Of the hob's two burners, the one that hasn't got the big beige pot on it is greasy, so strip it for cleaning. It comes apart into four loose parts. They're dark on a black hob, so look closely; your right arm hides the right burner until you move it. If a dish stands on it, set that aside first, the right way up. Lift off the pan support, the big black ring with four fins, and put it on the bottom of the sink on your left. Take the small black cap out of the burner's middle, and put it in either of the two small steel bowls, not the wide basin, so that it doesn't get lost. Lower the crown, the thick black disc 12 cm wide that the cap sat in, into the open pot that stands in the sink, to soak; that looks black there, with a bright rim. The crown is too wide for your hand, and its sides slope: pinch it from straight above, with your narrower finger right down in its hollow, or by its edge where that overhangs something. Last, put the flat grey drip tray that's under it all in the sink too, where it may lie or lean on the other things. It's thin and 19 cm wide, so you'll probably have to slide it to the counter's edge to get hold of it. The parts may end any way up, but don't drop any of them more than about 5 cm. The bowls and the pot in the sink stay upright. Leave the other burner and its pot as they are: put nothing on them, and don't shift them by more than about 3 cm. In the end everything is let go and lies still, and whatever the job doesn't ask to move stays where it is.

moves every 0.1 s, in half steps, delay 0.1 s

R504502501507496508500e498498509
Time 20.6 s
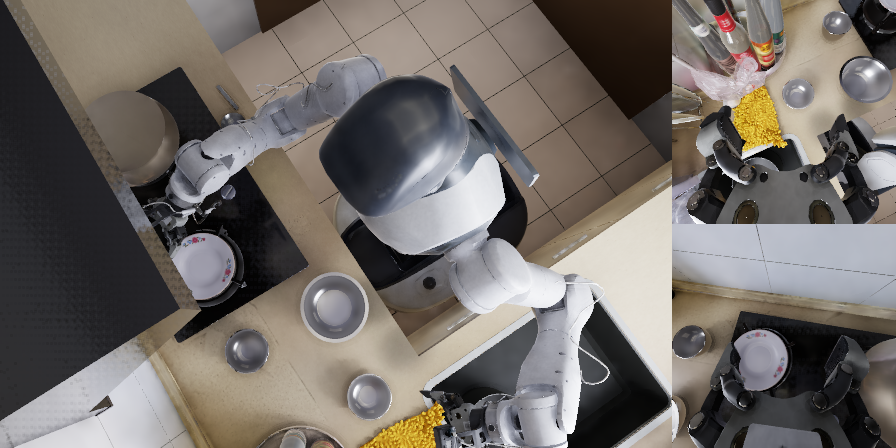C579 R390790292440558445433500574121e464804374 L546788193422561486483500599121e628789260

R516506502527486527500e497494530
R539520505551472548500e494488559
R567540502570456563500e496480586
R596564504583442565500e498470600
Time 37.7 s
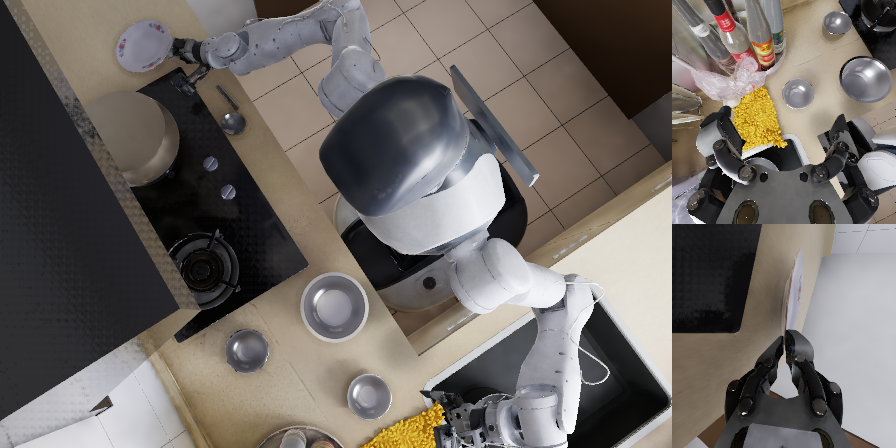C579 R375835442413541527461409512002e504782433 L546788193422561486483500599121e628789260

R494518498497500488499
R493516499496500489499
R497522500497500488499
R500526500497498485499
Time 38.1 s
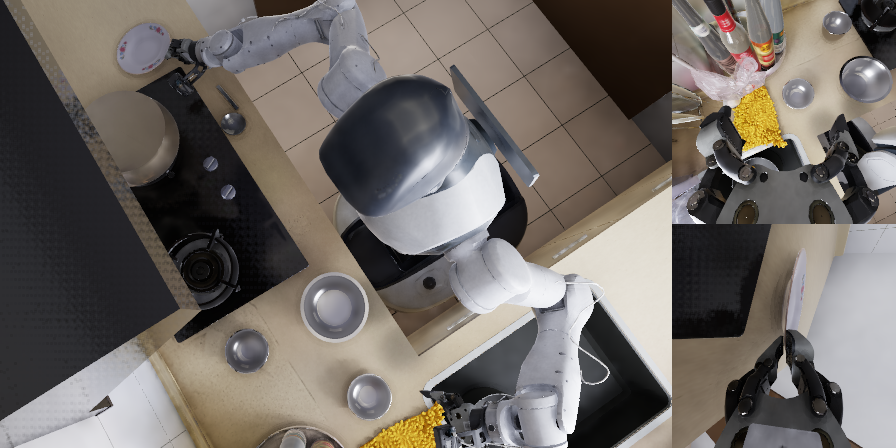C579 R373838442416548526454412515002e501781433 L546788193422561486483500599121e628789260

R501528498497498485499
R500524500497500488498
R500526500496500486498
R501518498497500490520
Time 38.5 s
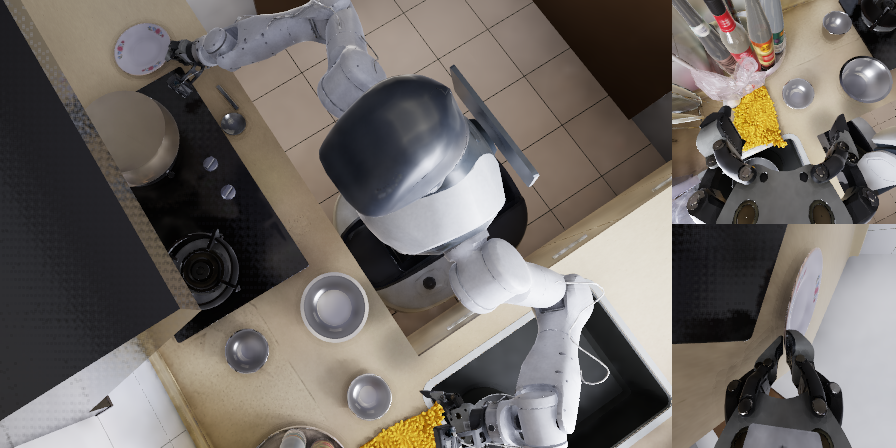C579 R373842443421556524446417517003e498781433 L546788193422561486483500599121e628789260

R503510500501500496520
R503506500500500497514
hold
hold
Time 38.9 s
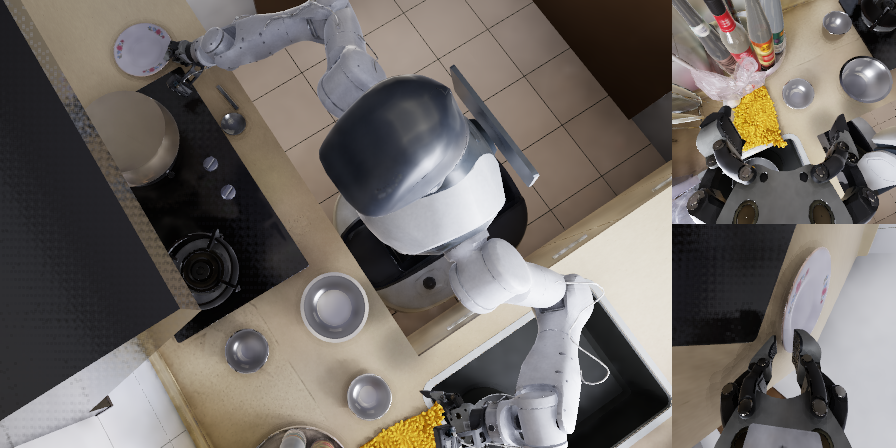C579 R373843443423559524444419517021e497780433 L546788193422561486483500599121e628789260

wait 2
R523498493
R547494486
R555472488501500498518
R552448492501500498518
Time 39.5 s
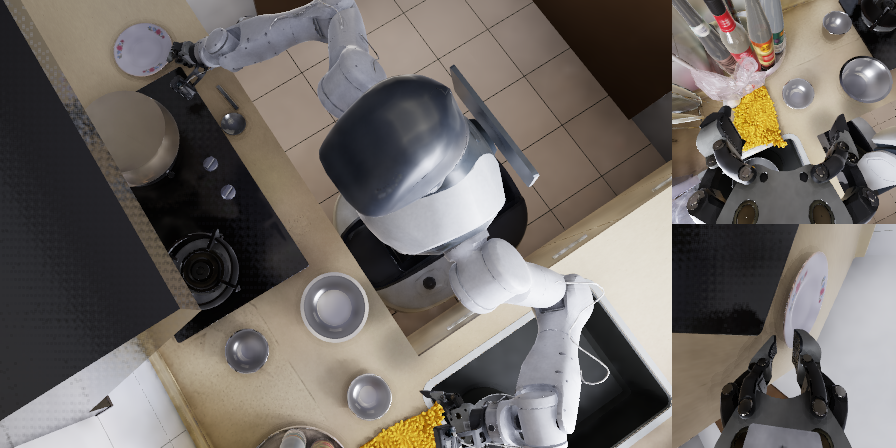C579 R377841440422558524444419518025e501780434 L546788193422561486483500599121e628789260

R539424492500500500530
R535420494501500498521
R521450499503500500512
R510486503
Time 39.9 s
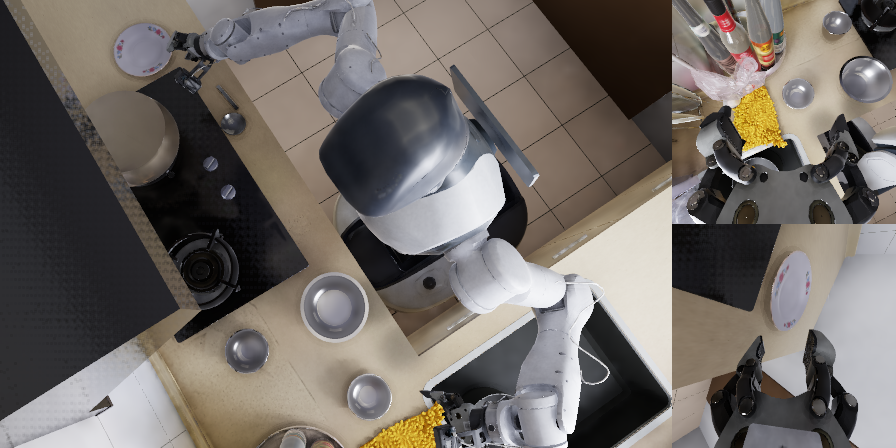C579 R384826438422558524444419517057e510778435 L546788193422561486483500599121e628789260

R509508505
R508506503
R508506503
R508506503
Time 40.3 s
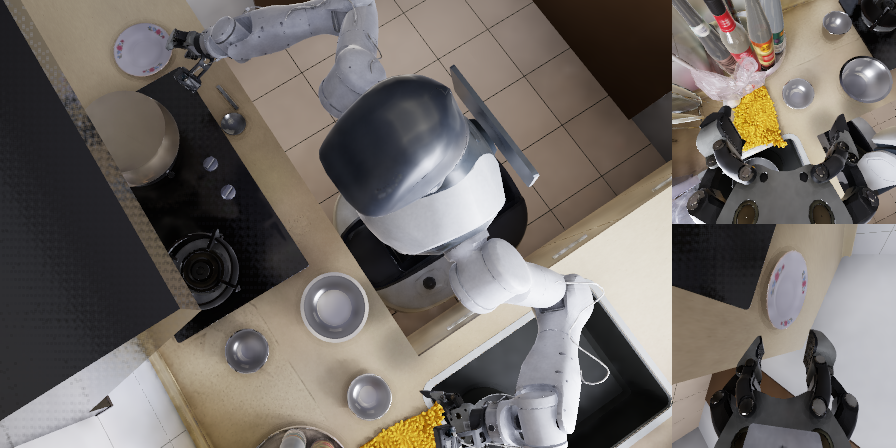C579 R384825438422558524445419517058e511777435 L546788193422561486483500599121e628789260

R504504501
hold
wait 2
L496502499e497502498
L483504499505500504500e492508491
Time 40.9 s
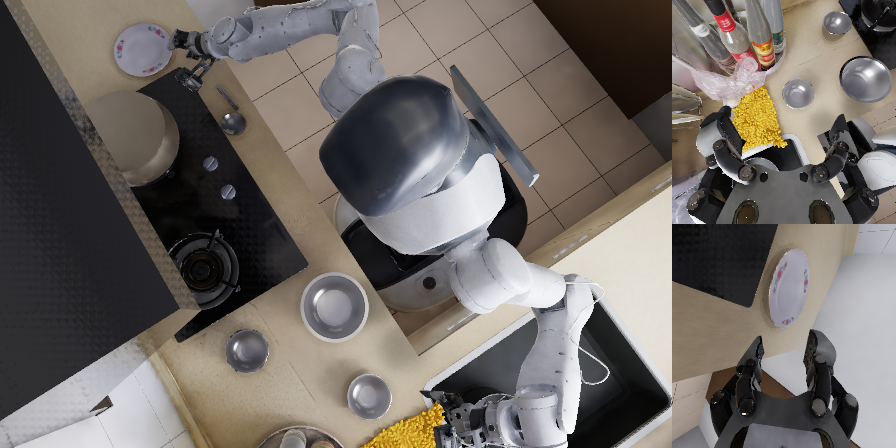C579 R385826439423558524444419517058e511777436 L546788193422561486483500598121e627789260

L463506499509500507500e480518480
L444510500513502510500e469526471
L426512503517504511500e460532461
L408510507521506512500e450532453
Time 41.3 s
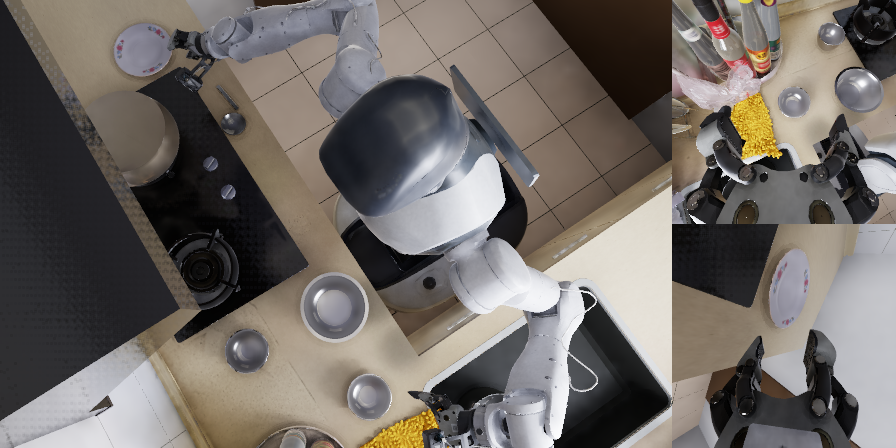C579 R385826439423559524444419517058e511777436 L538790192419558491483492598121e623793255

L395506511520508510500e441532446
L384504518519510508500e433530442
L376500525521510506500e427524438
L373494530518512504500e421518435
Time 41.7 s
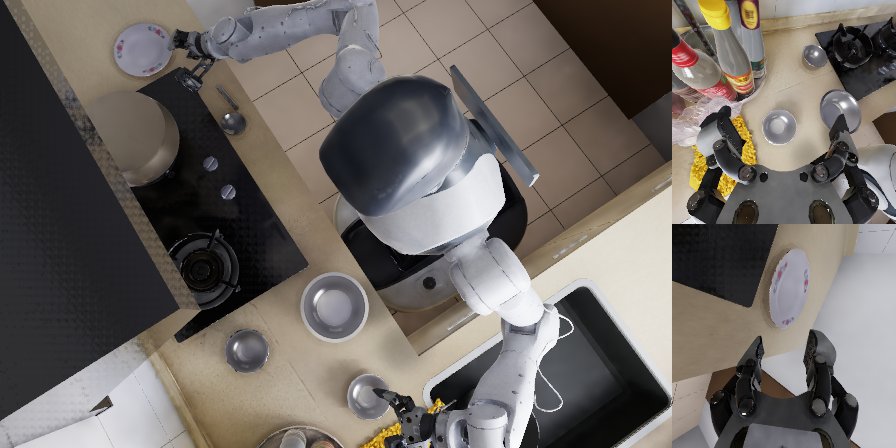C579 R385826439423559524444419517058e511777436 L516792195416554503488476596121e611799245

L373490535513512500500e418508433
L377486540509512495500e418498433
L384484544506512492500e419490434
L394486541503510490500e423482437
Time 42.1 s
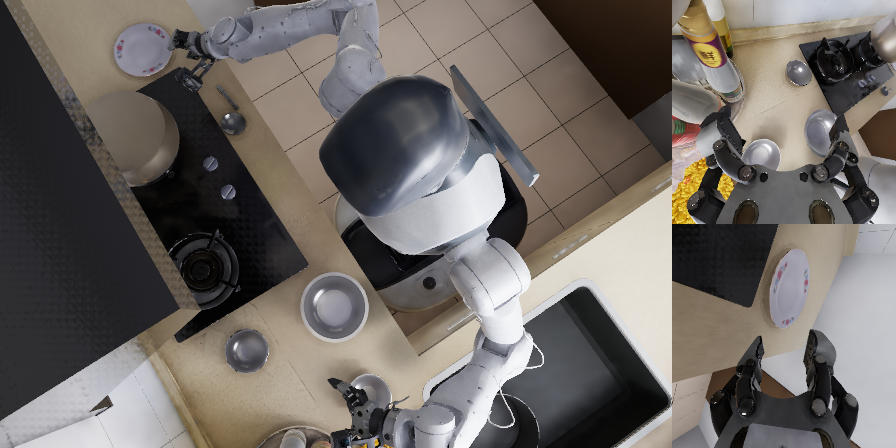C579 R385826439423559524444419517058e511777436 L491791202418555514494466594121e595800232

L405488537499506489500e429474442
L418488533494504488500e435470447
L431490527493502487500e440466453
L443492521493500487500e448466459
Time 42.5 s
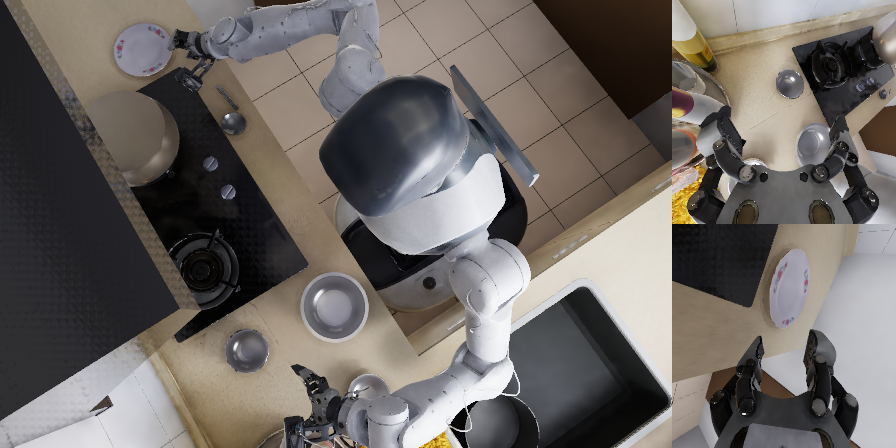C579 R385826439423559524444419517058e511777436 L473789209423562516493467594121e581795221

L455494515491500488500e459468465
L467494507492500491500e468472472
L478496503492498494500e479478481
L487498500495498496500e487488490
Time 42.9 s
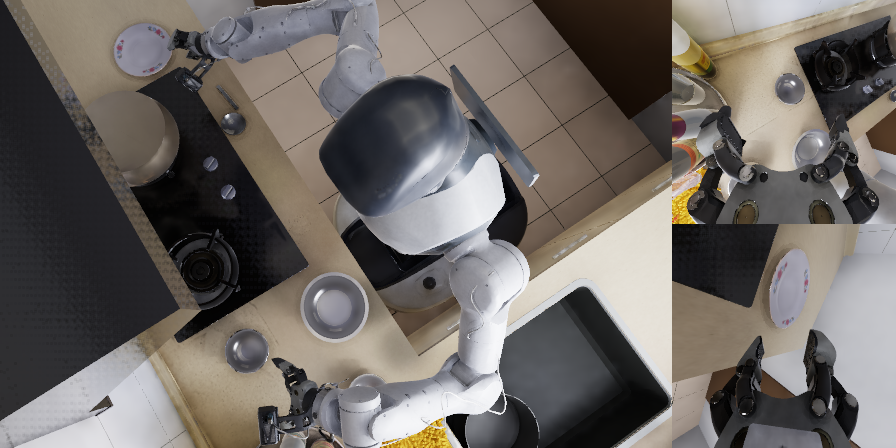C579 R385826439423559524444419517058e511777436 L465788211428568512490473596121e574790214

L494500501e494494495
hold
hold
hold
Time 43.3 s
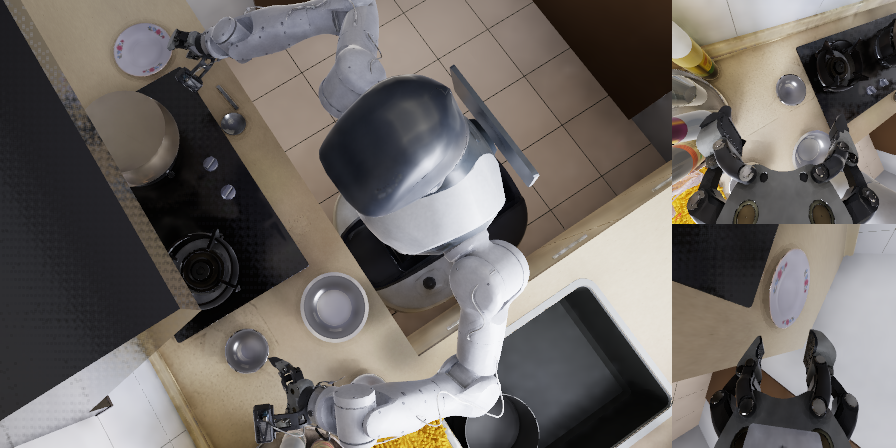C579 R385826439423559524444419517058e511777436 L463788212429569511489474596121e572788213

hold
L493504502e494500501
L479516511508498496500e479504504
L456534527516496492500e457508509
L435552543520498488500e435508515
L420564567522500482500e417506521
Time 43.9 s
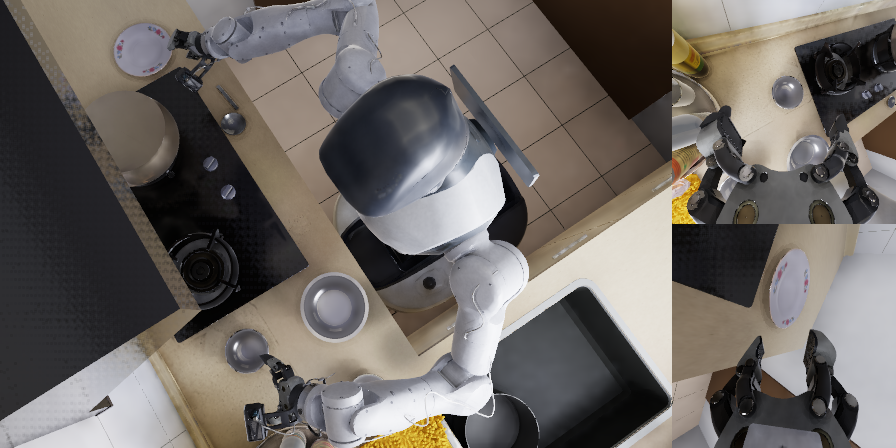C579 R385826439423559524444419517058e511777436 L457793214431571514486468594121e566789215

L409572586520498478500e402498527
L404578605515500474500e393490533
L406580620506502469500e384480541
L415576624498504468500e380468549
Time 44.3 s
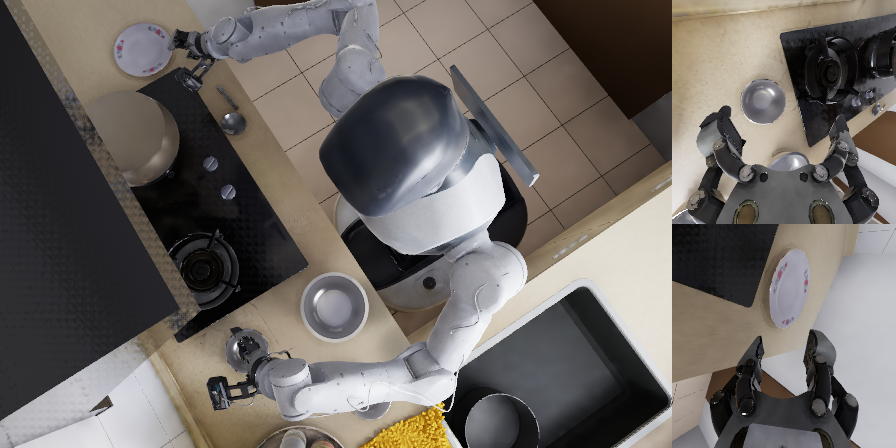C579 R385826439423559524444419517058e511777436 L439808232444580522477459588121e547788220

L426568620486504469500e386456555
L440562603475500470500e393448561
L449548582467498477500e404442564
L457530555461498482500e418440565
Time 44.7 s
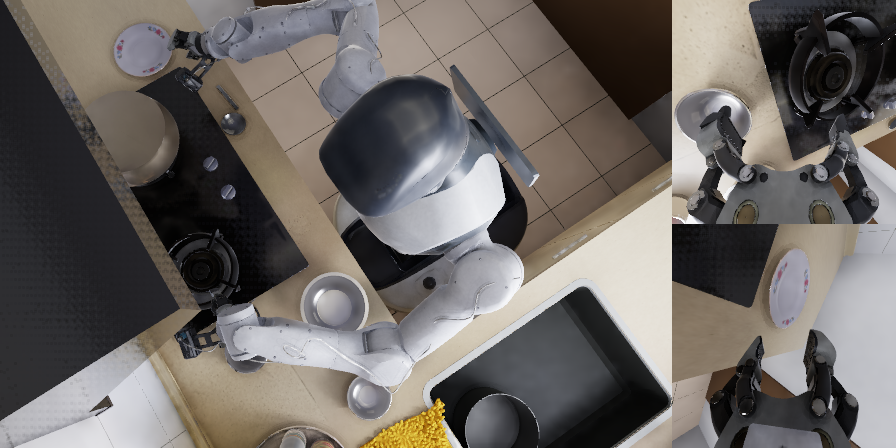C579 R385826439423559524444419517058e511777436 L425823254463592512469475592121e525780232

L464514530459496488500e432442564
L467500512459494493500e446446559
L471490498463494499500e459454549
L478486493472496501500e473466537
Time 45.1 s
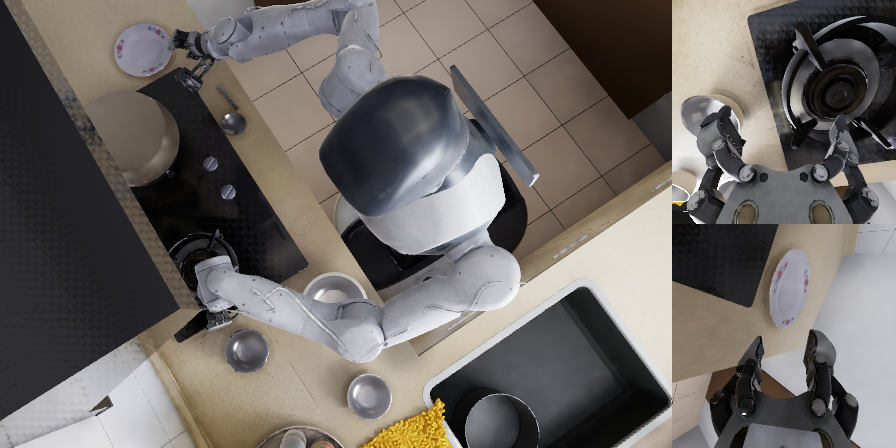C579 R385826439423559524444419517058e511777436 L418825259471594484463504593121e511769243

L487488494482498501500e484480523
L496494499493498499500e494492511
hold
hold
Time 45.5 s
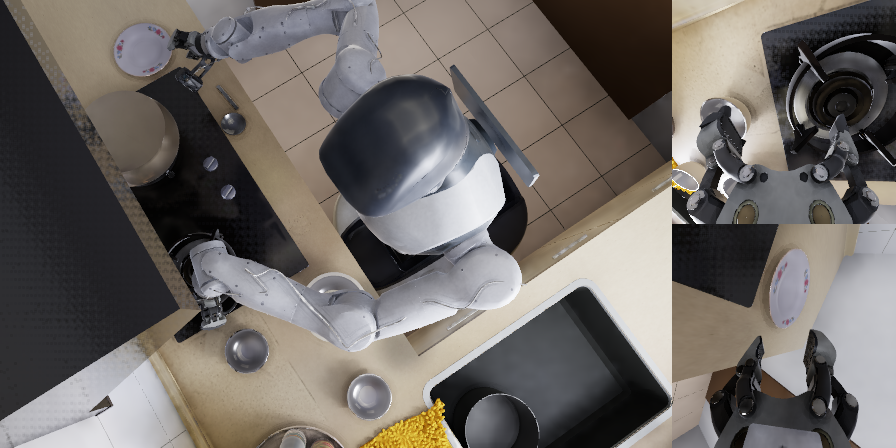C579 R385826439423559524444419517058e511777436 L416824258471592473462514591121e508765248

hold
hold
L500512503502500501474
L500524503500500500474
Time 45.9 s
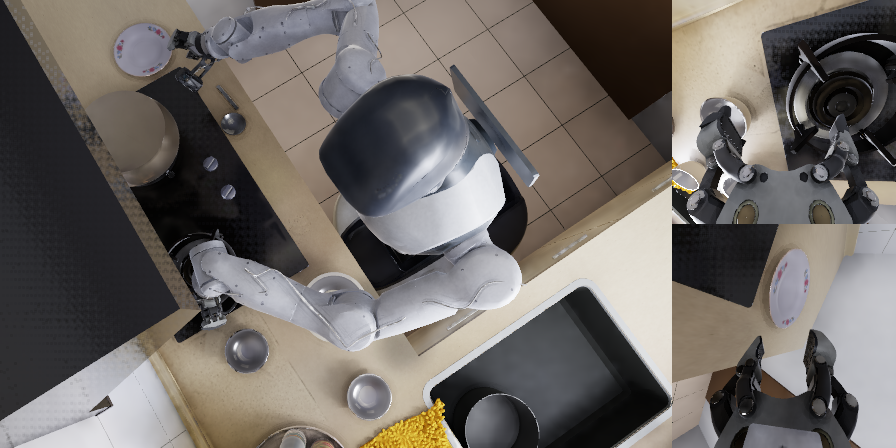C579 R385826439423559524444419517058e511777436 L416824258471592473461514591116e508765248

L503522502500500500483
L502520504500502500470
L500526503500502500473
L503522500501500498483
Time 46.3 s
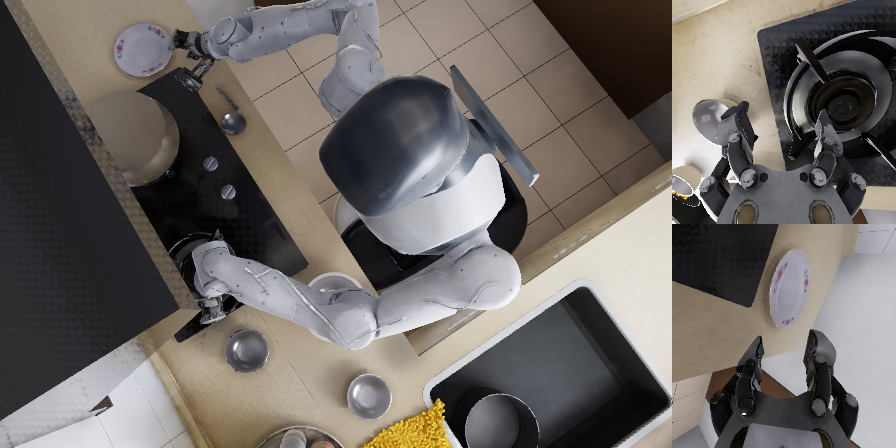C579 R385826439423559524444419517058e511777436 L415828258470592473462514591078e509767249

L503522502501500498471
L502528504500500500473e500500503
L503524505500500500484e499498502
L502518497498502499491
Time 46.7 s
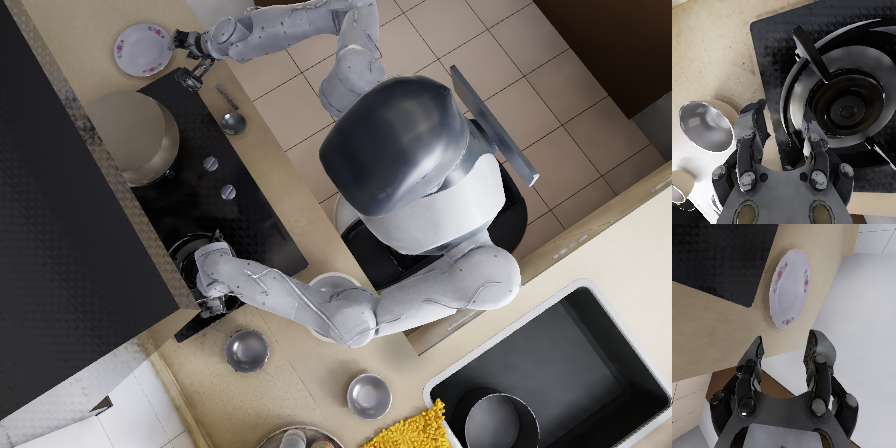C579 R385826439423559524444419517058e511777436 L416833259471592474461513591044e509768250

L500524497498500499493
L501530498498500499495
L502532504
L502532501
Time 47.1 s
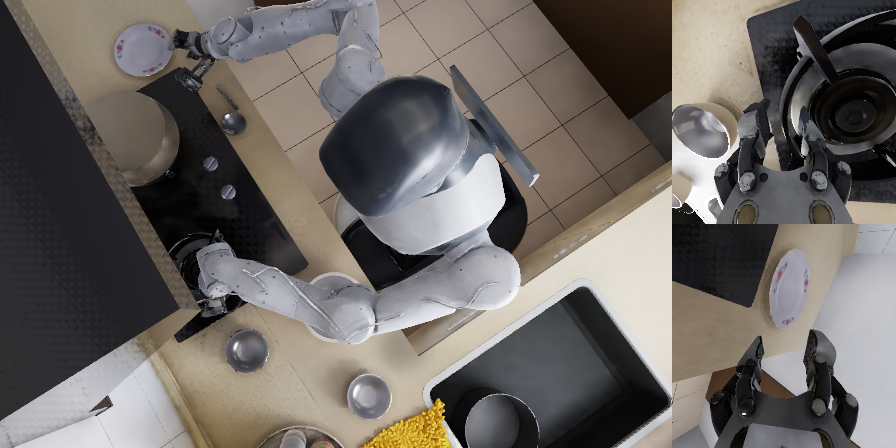C579 R385826439423559524444419517058e511777436 L416837259470592473461514591036e509769252

L503530502
L503516502503500500464
L503506502503500500464
L502502501500500500477
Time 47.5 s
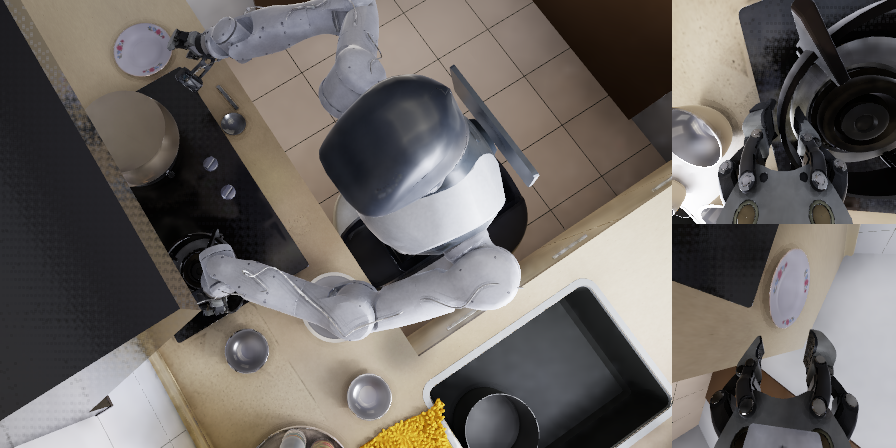C579 R385826439423559524444419517058e511777436 L416841258471592473461514591018e509771253

L499500504500502500488
L499500504500502500488
L499502504500500500488
L500490503
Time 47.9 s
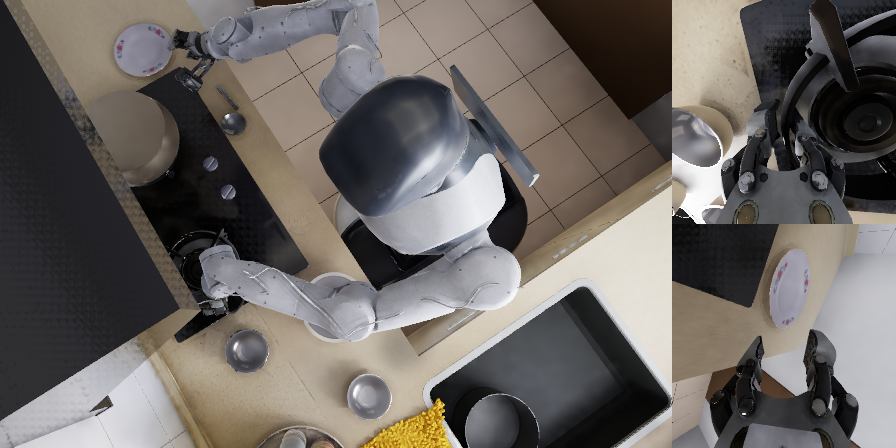C579 R385826439423559524444419517058e511777436 L416841258471592473461514591013e509771253

L500476503
L497466500
L493460499
L494472498
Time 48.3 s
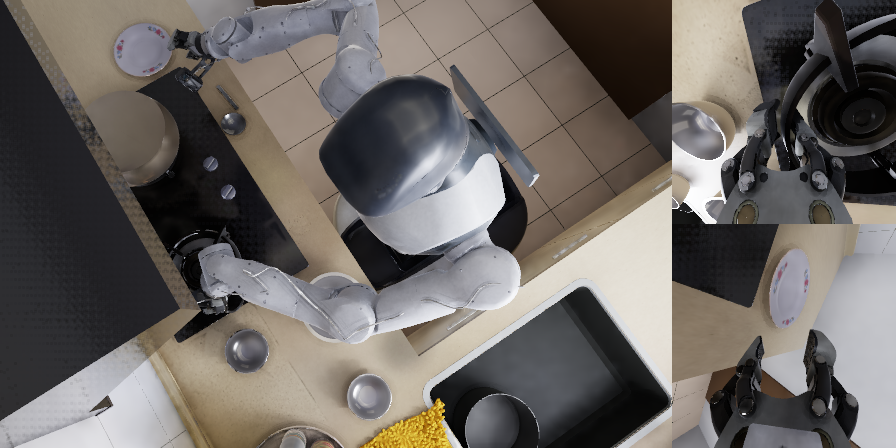C579 R385826439423559524444419517058e511777436 L417838259472592474461514591014e509770251

L492474497
L494468498
L493460499
L493460499
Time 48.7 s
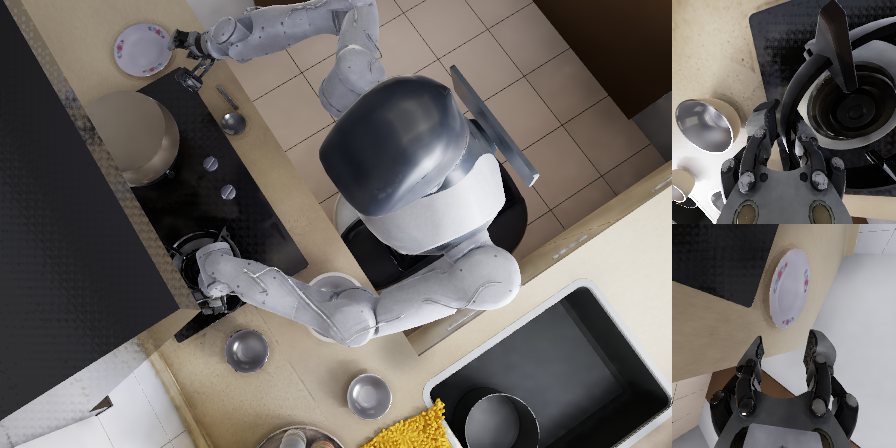C579 R385826439423559524444419517058e511777436 L417833259472592474461514591014e509768250

L492460497
L492466497
L494466498
L496464499e496470486
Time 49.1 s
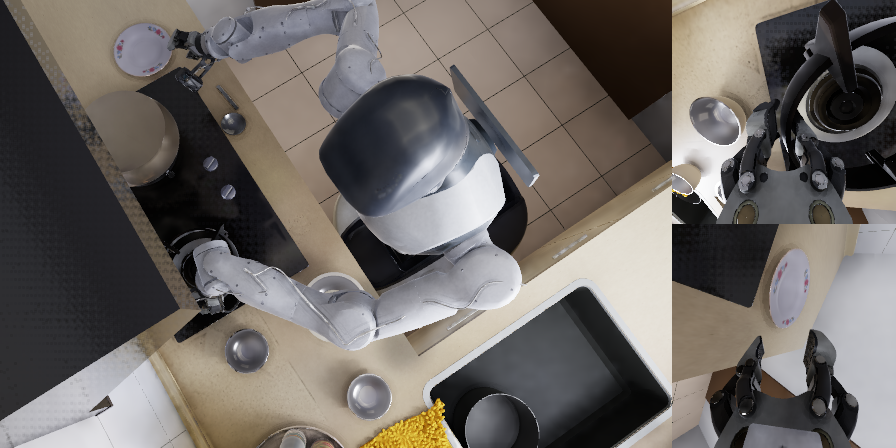C579 R385826439423559524444419517058e511777436 L417828259472592474462514591014e508765248

L492460497e494466485
L491458493
L494460495
L496472499
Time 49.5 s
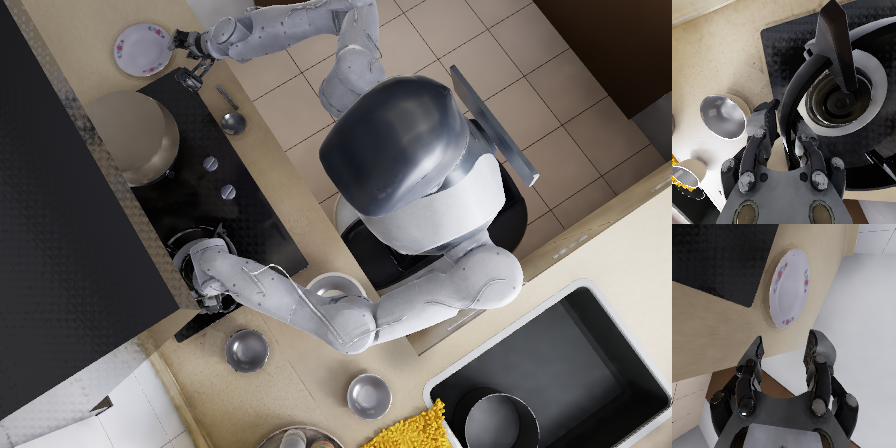C579 R385826439423559524444419517058e511777436 L417822259472592473462515591014e507761246

L494484498
L495492496
L497492498
L496492499
L496492499
L496494499
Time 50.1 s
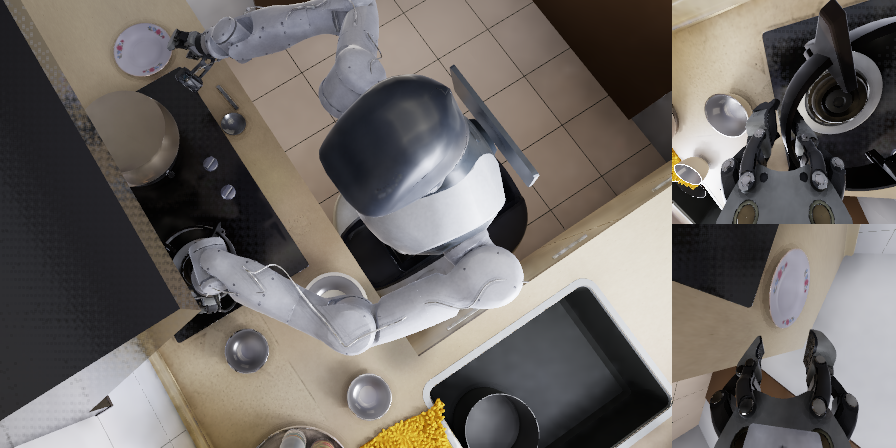C579 R385826439423559524444419517058e511777436 L416820259471592473462515591014e507759246

L497496500
hold
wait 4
L501498496e501500496
L502496481500502500490e504498485
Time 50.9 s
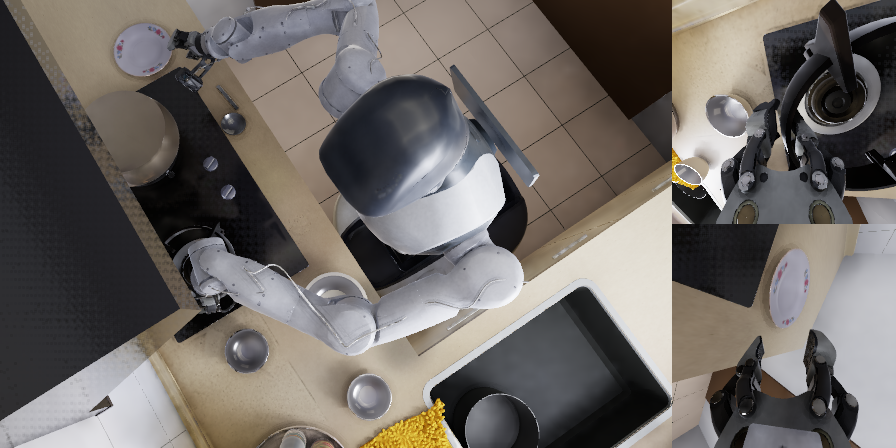C579 R385826439423559524444419517058e511777436 L416819259471592473461514591014e507759245

L507494459498504499490e511494470
L512492436494506498490e516492457
L517488420492508497490e523488445
L527486407492508497490e531484435
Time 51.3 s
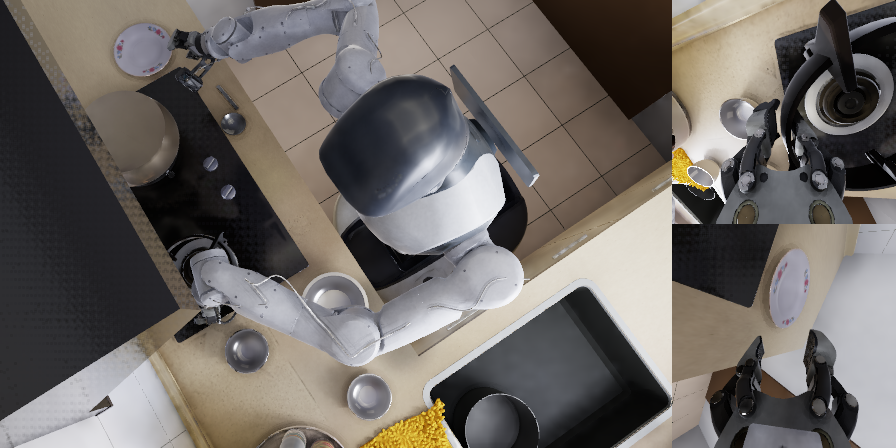C579 R385826439423559524444419517058e511777436 L418818251470592473465516592014e510758239

L538484393491510495490e539480424
L550484381491512493490e551478418
L564484377492510491490e561474416
L579482377493510489490e574470416
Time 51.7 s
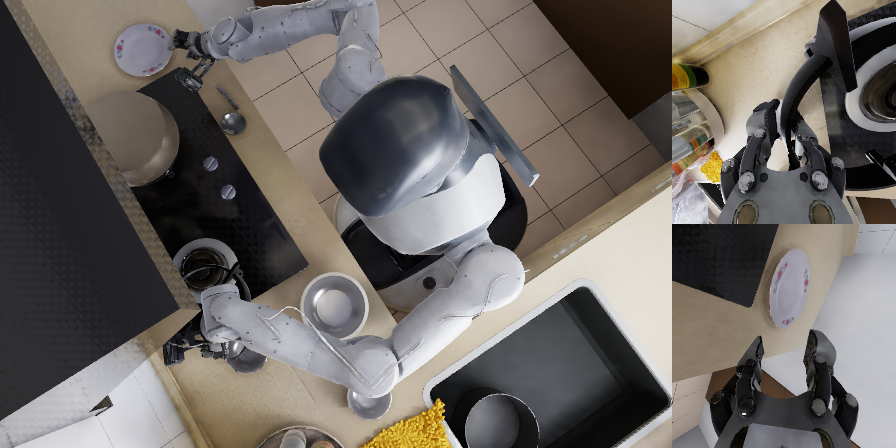C579 R385826439423559524444419517058e511777436 L426814230472591471474522594014e519754224

L595484376493512487490e585468417
L611486381494512485490e597466421
L626490391497512485490e610466428
L642492403501512483490e621468437
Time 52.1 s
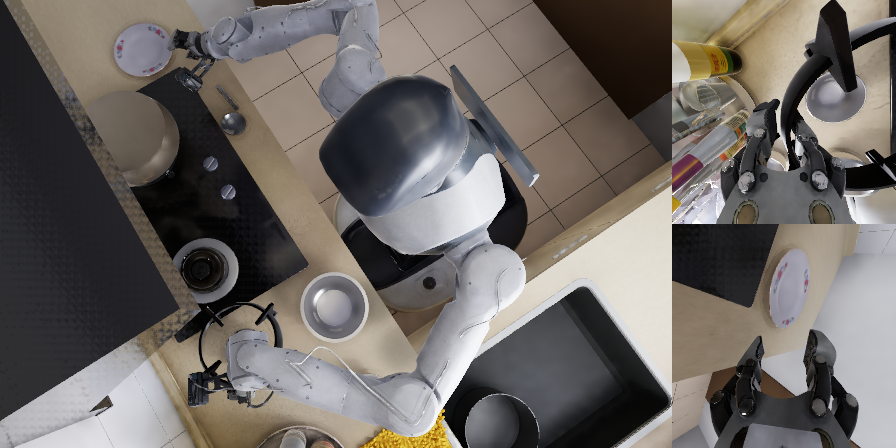C579 R385826439423559524444419517058e511777436 L446811206477592470486528595014e537747208

L651496418504512482490e629470449
L659500437506510482490e634472463
L664502456511510483490e638478476
L665506477514510486490e640482490
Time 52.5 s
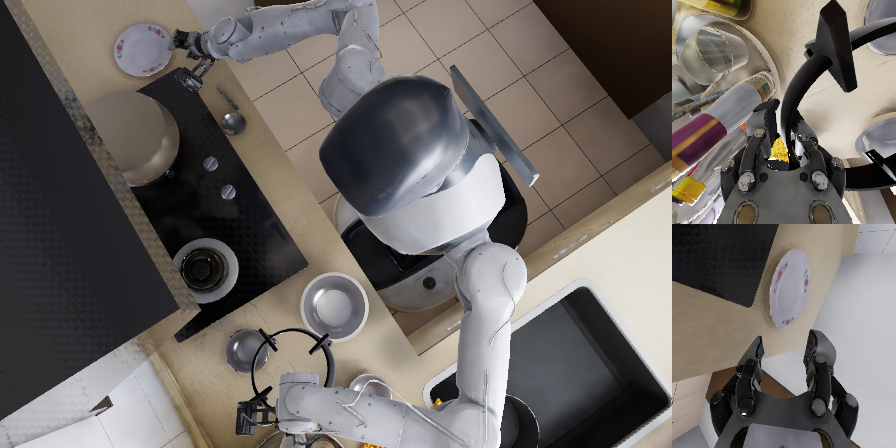C579 R385826439423559524444419517058e511777436 L476810192486596475499525597014e563741198

L661508499516510487490e640488503
L655510520519510489490e633494515
L644510537522510492490e629500527
L631510550523510493490e618506537
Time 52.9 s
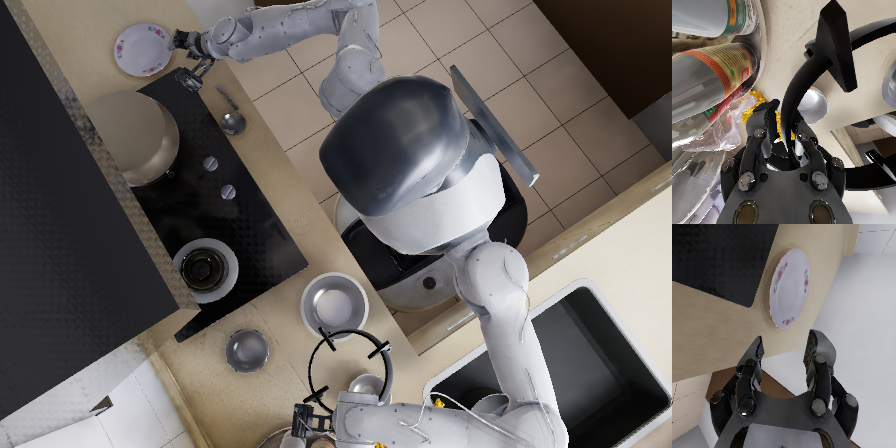C579 R385826439423559524444419517058e511777436 L508811193492599488509513599014e590739199

L616510563524510496490e608510544
L600510571523508500490e599512549
L586508575522508502490e587514551
L572506574522508502490e574518551
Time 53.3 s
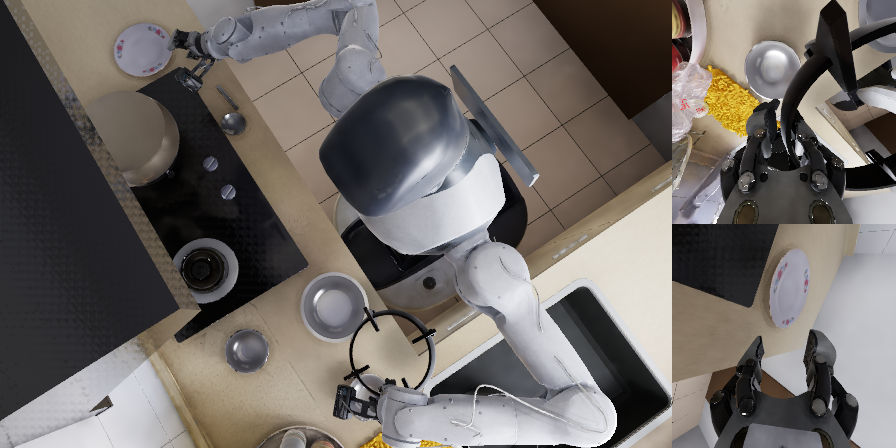C579 R385826439423559524444419517058e511777436 L529813206492600504517497598014e611741208

L556502572519508505490e561520548
L543500562516506505490e549516544
L532500553515506504490e538514535
L523502539512504501490e526510525
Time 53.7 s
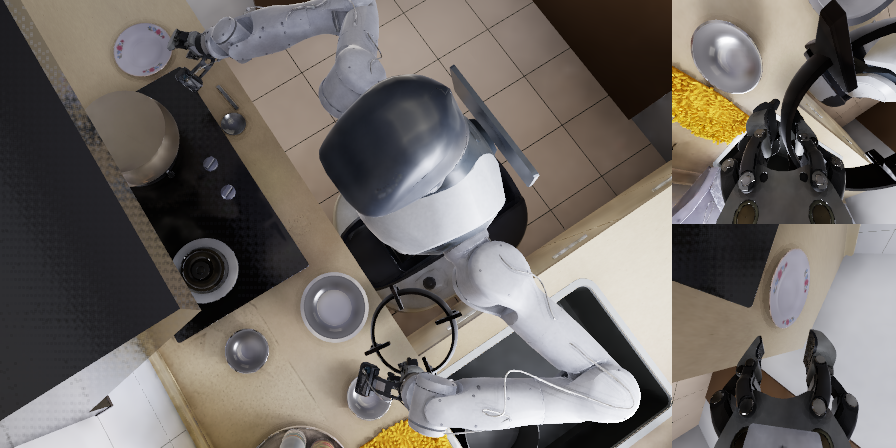C579 R385826439423559524444419517058e511777436 L539812219489598516524487596014e623744217

L516502525507502501490e515506517
L510504513e508502509
L507504508
L506504505
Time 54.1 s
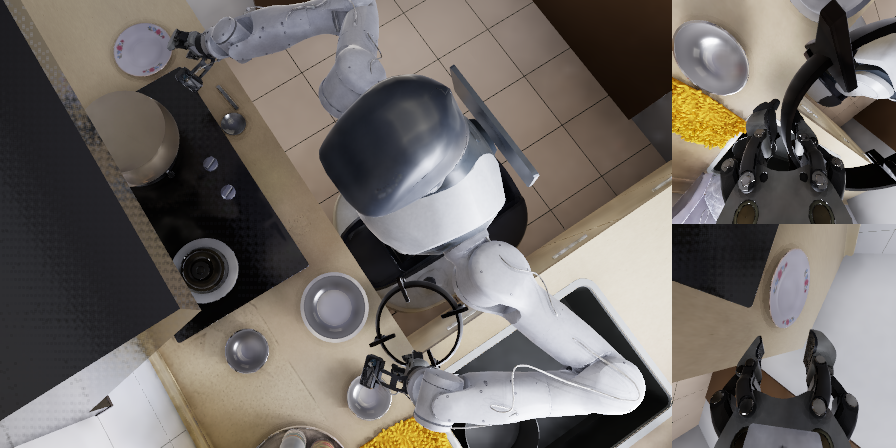C579 R385826439423559524444419517058e511777436 L541812223487597519525484595014e626746220

L506504505
L505504504
L505504504
L505504504
L504502501
hold
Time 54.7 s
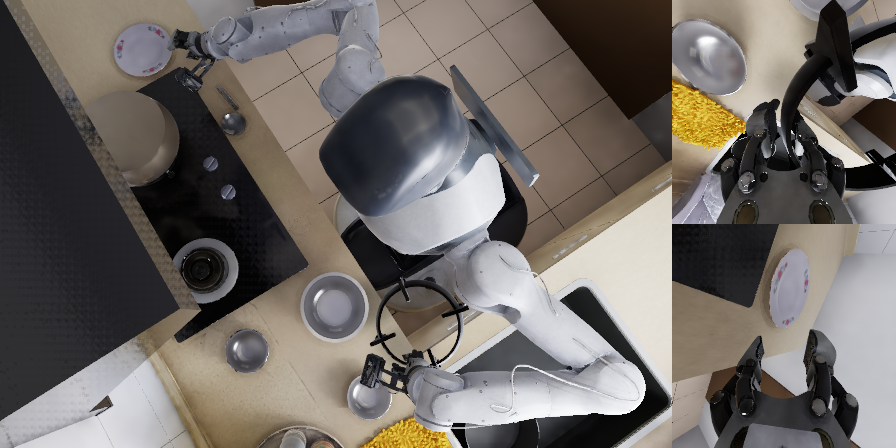C579 R385826439423559524444419517058e511777436 L541812224488597520525483595014e626746220

hold
hold
L502502494502494501490e503500505
L507510472503478502490e516504518
L520522439505458507490e532506538
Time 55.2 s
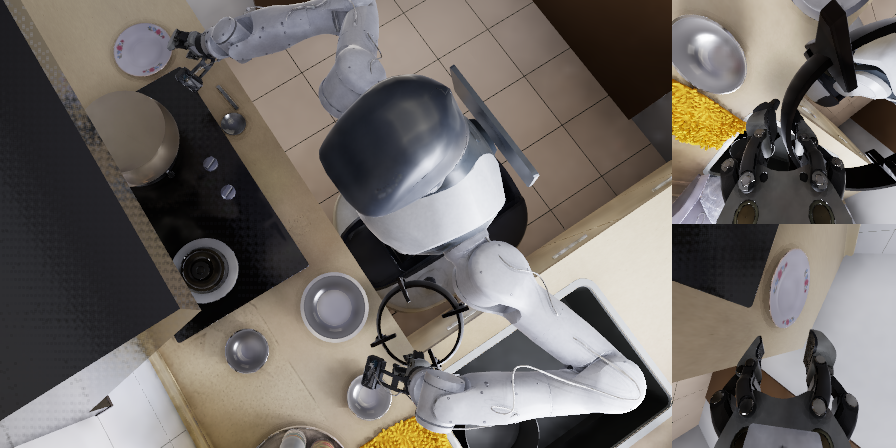C579 R385826439423559524444419517058e511777436 L542813223487597521522482596014e628746222

L543536407505438509490e546508561
L581548381505422509490e554506580
L628558366502410507490e556502597
L686566364498400503490e552496612
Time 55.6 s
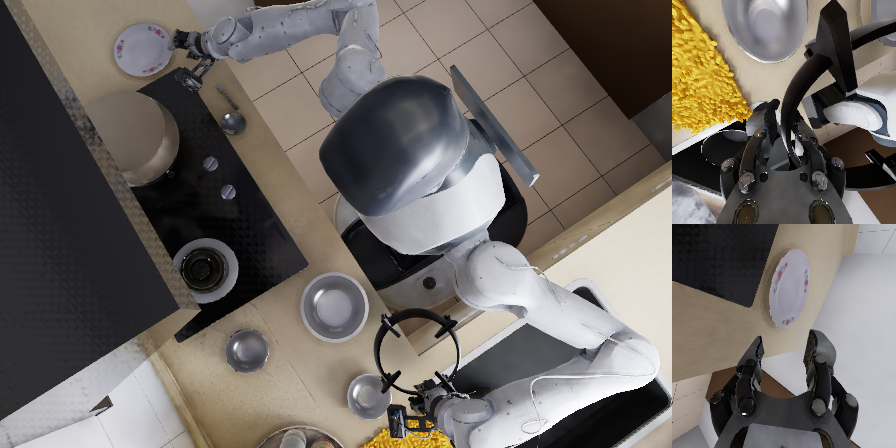C579 R385826439423559524444419517058e511777436 L553821202471595514477479595014e636747235

L745568379491396498490e545490624
L798562411487394490490e534484631
L836548461484398485490e521480631
L707522495491442488490e509486579
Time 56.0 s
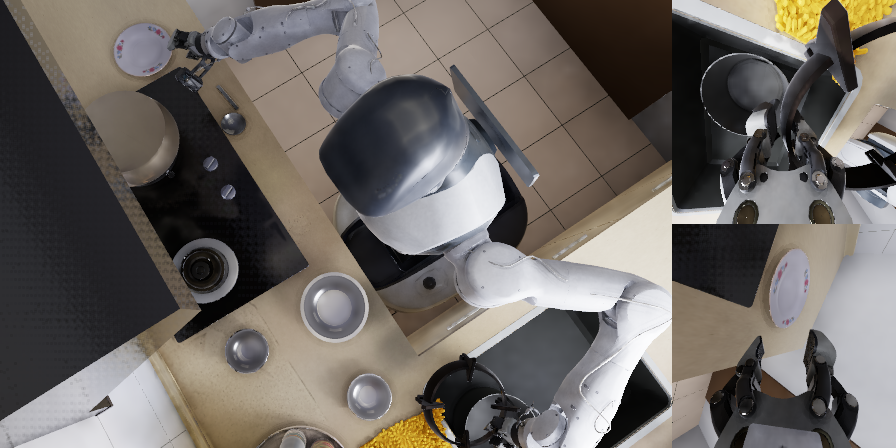C579 R385826439423559524444419517058e511777436 L604833180473595484418486556014e644745258

L713510527491446485490e500484574
L758498550482434481490e495480590
L718500557490448480490e494482572
L677488576494458482490e490484561
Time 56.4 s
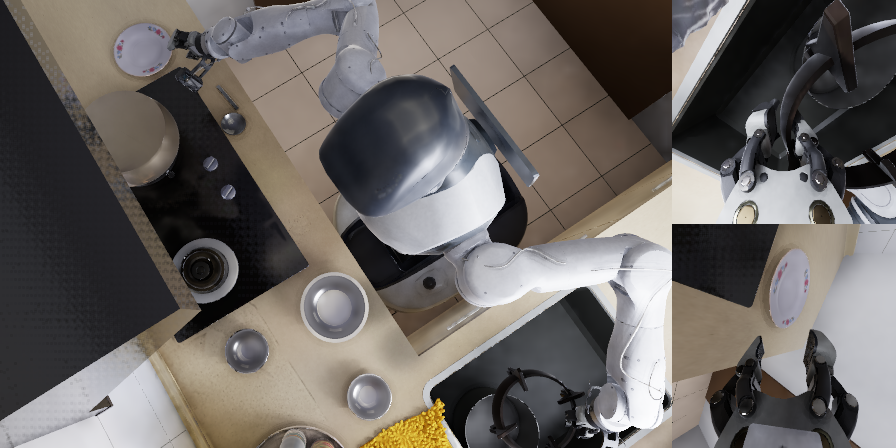C579 R385826439423559524444419517058e511777436 L653836187496595468401501515014e645742276

L675474579486458482490e487484561
L705470608491452475490e484482566
L619480575497474485490e489488540
L537490521497492495490e496496512
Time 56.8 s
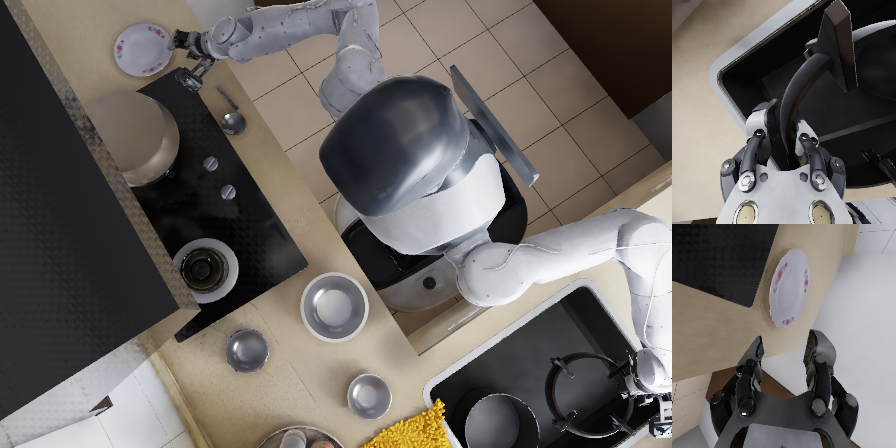C579 R385826439423559524444419517058e511777436 L687832204517592465402513487015e643739288

L506494499
L502496497
L504496498
L504496498
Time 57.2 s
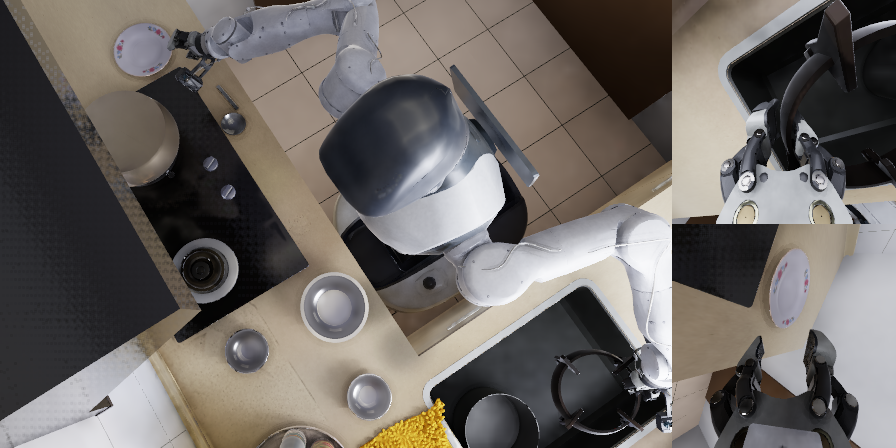C579 R385826439423559524444419517058e511777436 L689832205518591464402514485015e642738289

L504496498
L502496497
L501496498
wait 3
L502518501e502508494
L505566504499496504490e508532481
L501628511503492510490e510562462
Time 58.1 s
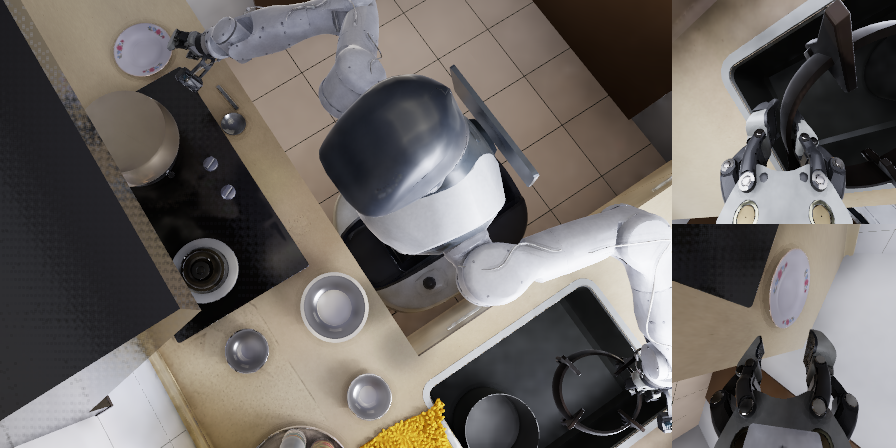C579 R385826439423559524444419517058e511777436 L690834205519591463402514484015e642740288

L494668513503494510490e509584446
L489678511503498505490e502592436
L485666506504502501490e494588429
L487636494502506497490e489578430
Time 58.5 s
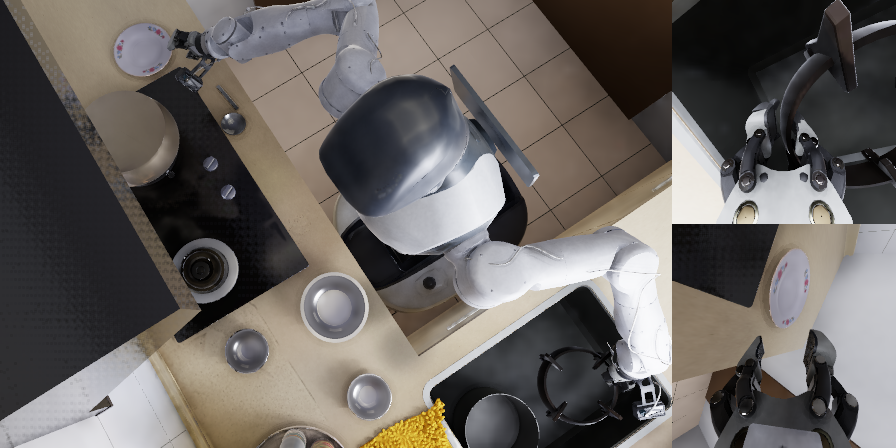C579 R385826439423559524444419517058e511777436 L691865207517592464403511480015e643755278

L490596487502508494490e487560442
L493554489501508496490e490536464
L495522493e495514483
L496508499
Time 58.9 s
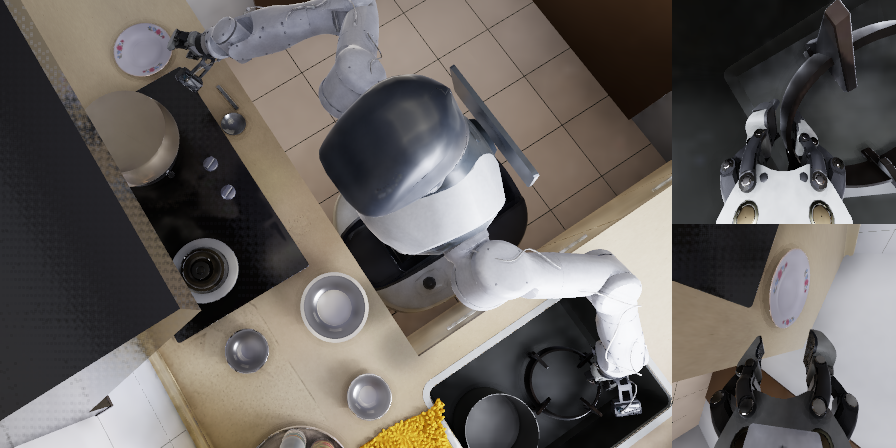C579 R385826439423559524444419517058e511777436 L690881205519591463402514484015e642765268

L496504499
L494502498
L495502496
L497502498
hold
